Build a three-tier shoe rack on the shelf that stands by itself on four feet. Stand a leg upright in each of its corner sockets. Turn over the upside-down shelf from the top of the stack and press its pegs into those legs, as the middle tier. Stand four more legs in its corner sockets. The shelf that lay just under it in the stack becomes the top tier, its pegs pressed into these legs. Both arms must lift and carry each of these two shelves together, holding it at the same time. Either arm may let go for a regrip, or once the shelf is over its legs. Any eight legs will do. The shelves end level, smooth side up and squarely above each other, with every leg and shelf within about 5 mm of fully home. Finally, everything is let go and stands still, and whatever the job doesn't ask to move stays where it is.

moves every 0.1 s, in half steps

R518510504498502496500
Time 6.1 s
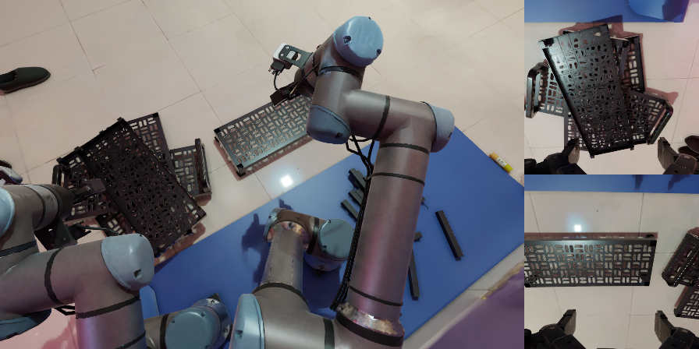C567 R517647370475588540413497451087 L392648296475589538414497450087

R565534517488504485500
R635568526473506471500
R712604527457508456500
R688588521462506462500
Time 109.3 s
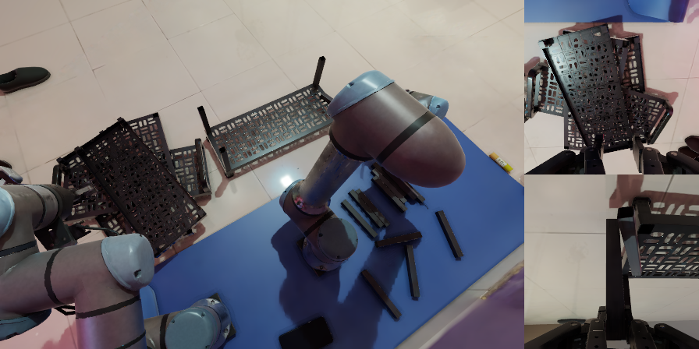C567 R591705427452550572416494447022 L392648296475589538414497450036

R500500500500500500515
R500500500500500500514
hold
hold
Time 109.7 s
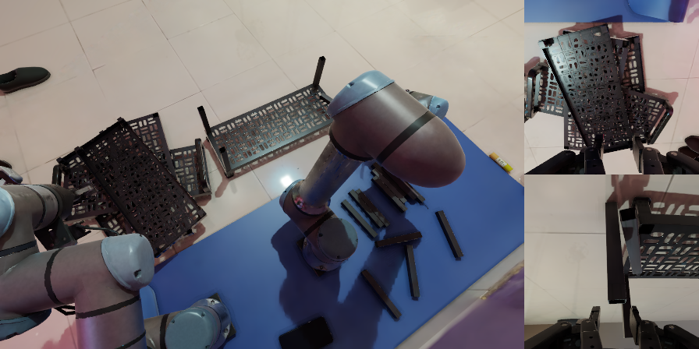C567 R591705427452550572416494447037 L392648296475589538414497450036

hold
hold
hold
hold
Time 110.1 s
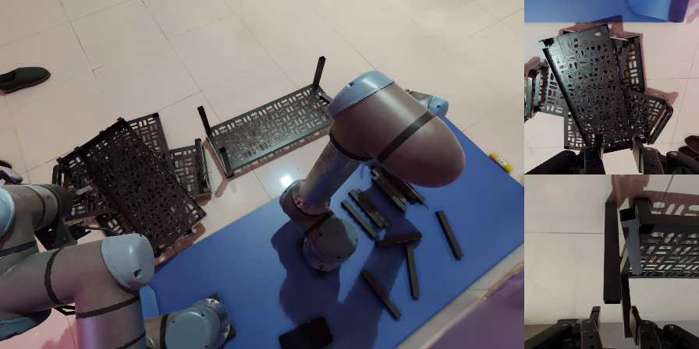C567 R591705427452550572416494447036 L392648296475589538414497450036

hold
hold
R504490493
R510482488
R513478482
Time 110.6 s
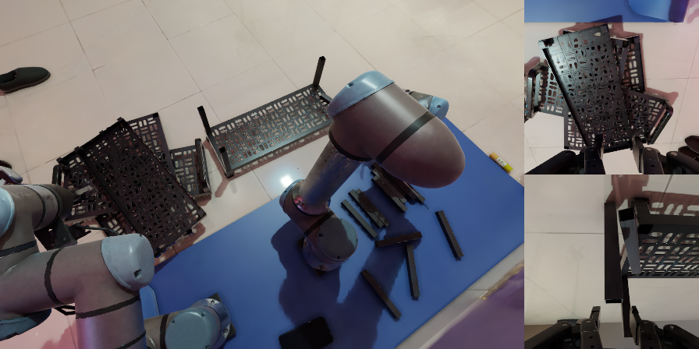C567 R591705427451550572416494447036 L392648296475589538414497450036

R518470478
R519466477
R520464475
R521462473
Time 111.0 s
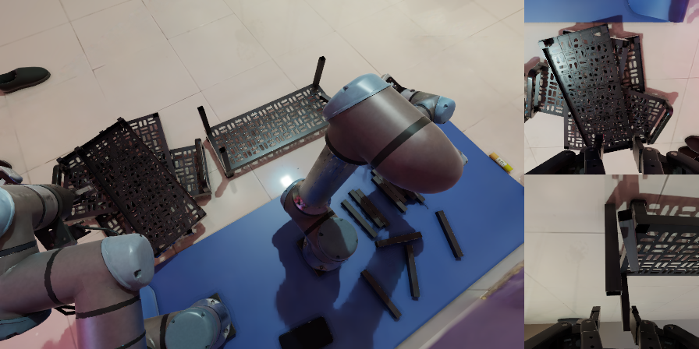C567 R592702424451550572416494447036 L392648296475589538414497450036

R520462472
R520460472
R518466476
R513474482
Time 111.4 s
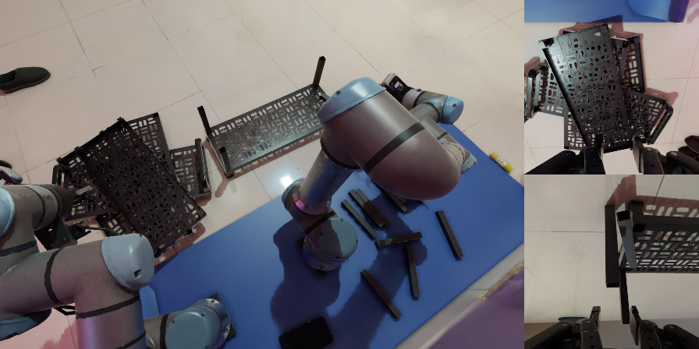C567 R595697421451550572416494447036 L392648296475589538414497450036

R509484489
R506490494
R505494496
R504496498
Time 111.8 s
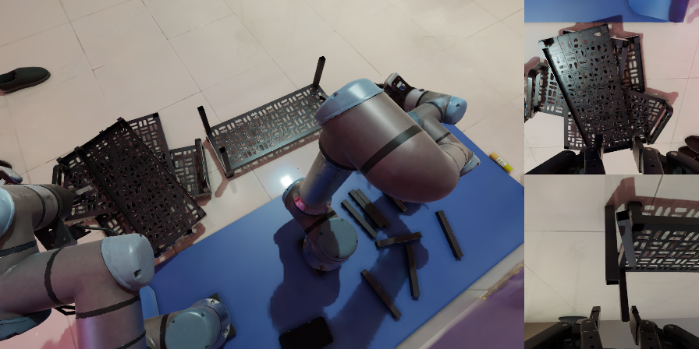C567 R595696420451550572416494447036 L392648296475589538414497450036

R504496500
R503496499
hold
hold
